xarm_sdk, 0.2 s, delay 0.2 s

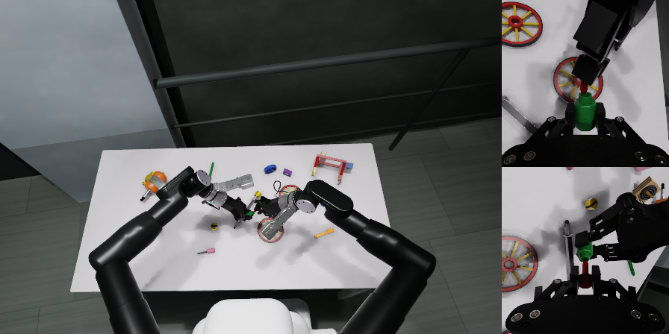R 444 -53 177, 16 59 -79, 54 62 57, 13. L 439 -12 146, -19 -65 -74, -96 -6 29, 19. Camera 50 -2 1277, 46 -3 -89, -6 -100 0
right.set_servo_cartesian([443.9, -53.2, 177.2, 144.4, -12.4, 147.9])
right.set_gripper_position(170)
left.set_servo_cartesian([439.4, -11.7, 146.3, 158.5, -37.5, -73.1])
left.set_gripper_position(246)

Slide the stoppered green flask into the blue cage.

right.set_servo_cartesian([440.1, -44.5, 169.7, 144.3, -12.4, 148.1])
right.set_gripper_position(0)
left.set_servo_cartesian([439.4, -11.8, 146.3, 158.6, -37.5, -73.1])
left.set_gripper_position(44)
